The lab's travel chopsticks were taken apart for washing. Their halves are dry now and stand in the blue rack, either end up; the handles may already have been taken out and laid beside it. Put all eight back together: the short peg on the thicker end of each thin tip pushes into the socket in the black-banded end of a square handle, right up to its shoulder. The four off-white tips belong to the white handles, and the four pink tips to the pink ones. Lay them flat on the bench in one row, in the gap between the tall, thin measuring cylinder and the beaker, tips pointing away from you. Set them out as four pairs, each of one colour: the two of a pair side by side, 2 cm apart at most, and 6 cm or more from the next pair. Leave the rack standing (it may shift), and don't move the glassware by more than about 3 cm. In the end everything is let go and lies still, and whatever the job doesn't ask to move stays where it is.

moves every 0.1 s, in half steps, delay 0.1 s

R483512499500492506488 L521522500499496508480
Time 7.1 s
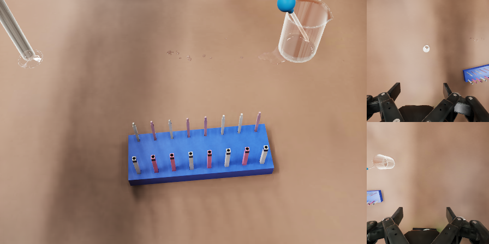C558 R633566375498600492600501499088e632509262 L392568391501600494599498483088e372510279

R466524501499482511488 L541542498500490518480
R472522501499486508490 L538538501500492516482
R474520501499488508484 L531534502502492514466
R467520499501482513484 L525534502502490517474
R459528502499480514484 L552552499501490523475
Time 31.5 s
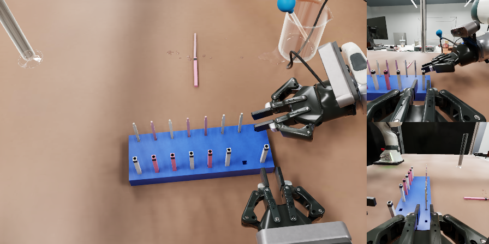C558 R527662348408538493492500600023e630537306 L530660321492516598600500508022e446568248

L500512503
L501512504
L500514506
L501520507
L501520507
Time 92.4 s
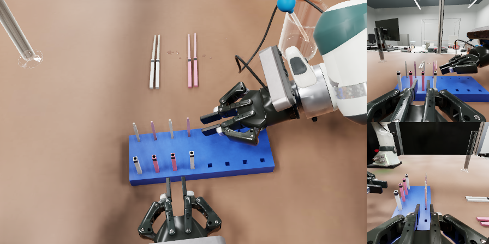C558 R502662346408538492491501600023e652580321 L489657317491515598600499509022e433549225

L497524505e504522480
L498520501
L499512498
L497510505
L497516505
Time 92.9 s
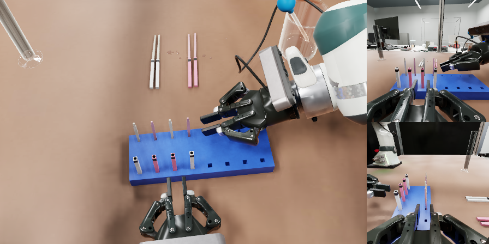C558 R502662346408538492491501600023e652580321 L489661318491515598600500509022e434552223

L495520504e504520483
L497522503e503524479
L497512500
L496506498
L497502503
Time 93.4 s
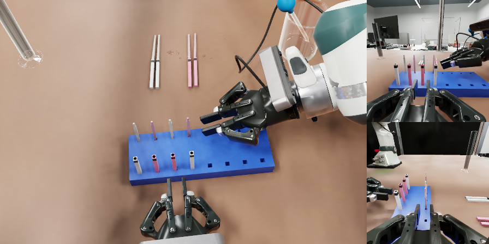C558 R502662346408538492491501600023e652580321 L489663319491515598600500509022e434555221

L496504501
L496504498
L496504498
hold
hold
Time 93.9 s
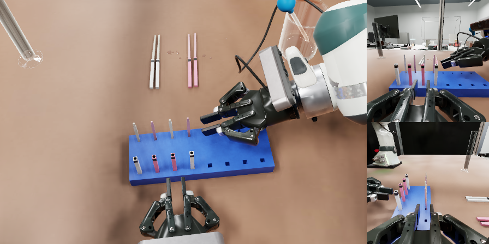C558 R502662346408538492491501600023e651580321 L488664319491516598600500509022e434555222

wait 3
R484506500 L499502517
R473510500 L498504528
R467514502 L498506534
R473514503 L500506524e504520489
R484510503 L502504514e501522480
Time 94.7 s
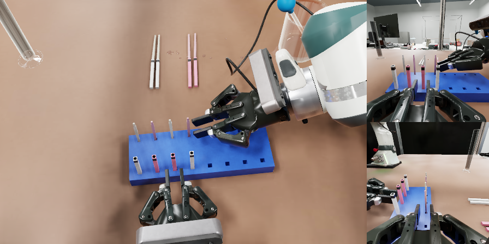C558 R497664346408538492491501600023e648582322 L488665324490517598600500510022e435555223

R486508502 L502502511
R484508500 L499502514
R484508500 L499502517
R484508500 L500502518e502518487
R490506501 L502502509e499522477
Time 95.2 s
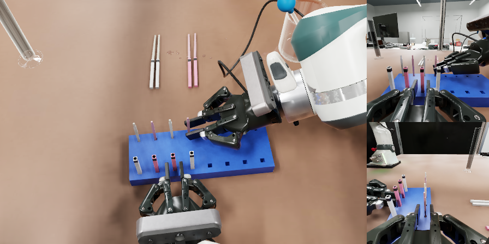C558 R494665346408538492491501600023e644584323 L487665328491517598600500509022e436558222

R494506502501500502478 L501500502503500500478
R497504503501500502478 L500500497503500500478
R498502501501500502481 L501498502500500500481
R500502500500500500490 L501500502500500500491
Re496494501 L501500502500500500494e495514483
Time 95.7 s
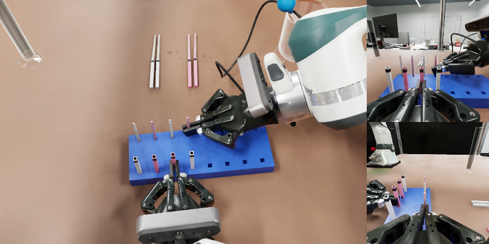C558 R493666346408538492491500600004e644585323 L487665329491516598600500509006e436560219

L500500500500500500494e495514483
L500500500500500500494
hold
hold
hold
